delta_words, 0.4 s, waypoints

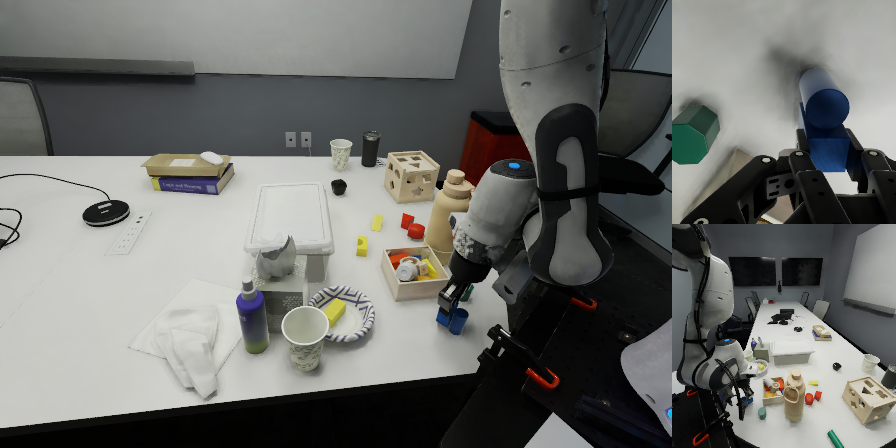R 273 549 486, -5 100 6, -71 0 -71, 29. Camera 605, 2 57 82, 100 -4 0

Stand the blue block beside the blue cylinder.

R left 2 down 7 away 3 tipaway 1 tipleft 1 open 20
